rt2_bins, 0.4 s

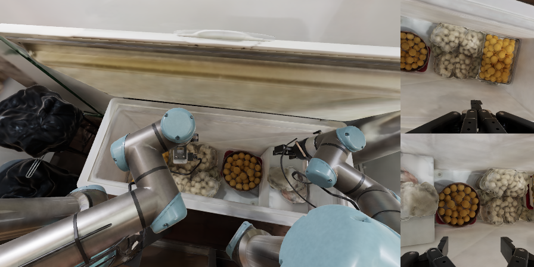R 438 -324 651, 6 31 -95, 1 95 31, 77. L 400 107 810, 21 20 -96, -17 97 17, 1. Camera 182 -47 1456, 36 12 -92, 15 -99 -7

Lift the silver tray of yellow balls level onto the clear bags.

0 130 142 115 133 129 128 29 130 140 116 127 131 138 254
